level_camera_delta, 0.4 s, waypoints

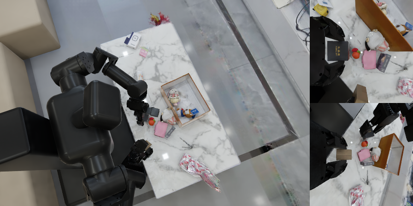R -46 1364 124, 36 82 45, 78 0 -63, 42. L -56 1402 317, 18 98 -5, -28 0 -96, 72. Camera 1457, 0 96 28, 100 0 0

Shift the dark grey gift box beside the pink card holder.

R500500500500500500493 L492539496500499500493
